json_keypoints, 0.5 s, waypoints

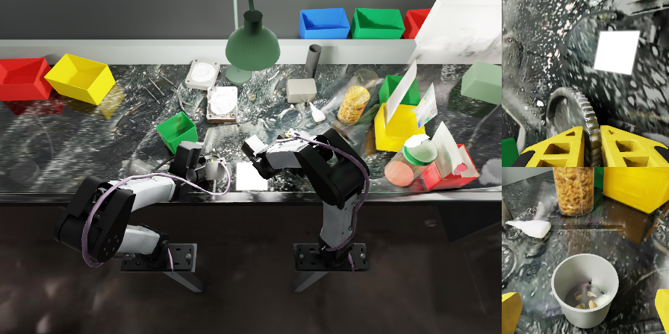R 326 -191 76, 60 -73 -34, -77 -64 1, 94. L 278 110 33, 58 -36 -73, -82 -22 -53, 11. Camera -181 -16 890, 48 0 -88, 0 -100 0
{"right": {"points": [254.4, -103.5, 116.2, 370.1, -154.2, 75.1, 282.7, -226.9, 76.4]}, "left": {"points": [209.1, 153.6, 121.3, 265.7, 106.8, 25.2, 290.7, 113.4, 41.6]}}

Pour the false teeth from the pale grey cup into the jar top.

{"right": {"points": [267.9, -116.2, 92.8, 384.4, -166.0, 52.6, 296.6, -239.3, 51.9]}, "left": {"points": [209.1, 154.5, 121.0, 256.6, 105.2, 19.0, 299.6, 116.6, 47.0]}}
